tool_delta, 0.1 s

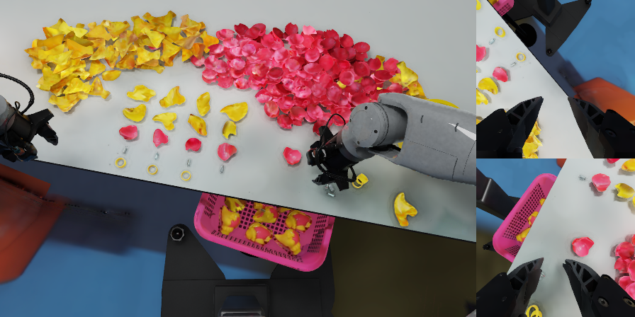R 179 791 232, -31 95 -7, -22 0 98, 39. L -453 721 266, 0 100 0, -77 -1 -63, 43. Camera 853, -1 95 32, 100 1 0

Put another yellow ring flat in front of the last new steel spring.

R436487481507505480499 L500500500500500500501
